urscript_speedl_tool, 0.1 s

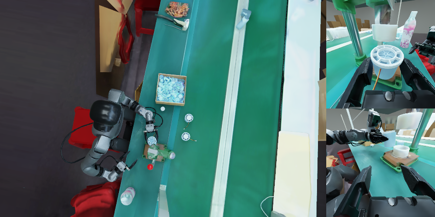R -192 1376 -20, 70 10 71, 71 0 -70, 66. L -64 1337 68, 15 3 -99, -99 -1 -15, 54. Camera 1432, 0 98 21, 100 0 0

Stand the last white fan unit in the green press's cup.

speedl(in_tool([0.000, 0.000, 0.000, 0.00, 0.00, 0.00]), a=5) # right
rq_move(44) # right
speedl(in_tool([-0.007, 0.003, 0.016, 0.00, -0.03, -0.01]), a=5) # left
rq_move(118) # left
